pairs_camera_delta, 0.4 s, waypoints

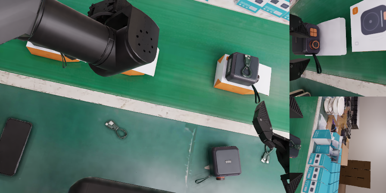R 332 -1 661, -9 -89 45, 99 -4 13, 108. L -208 -151 740, -71 -2 70, -26 93 -24, 47. Camera 845, 15 -21 -97

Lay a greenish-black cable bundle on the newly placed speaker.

L: position x=+79 y=+132 z=-4 rotation rx=-10.5 ry=+23.1 rz=+7.5 grip=-3
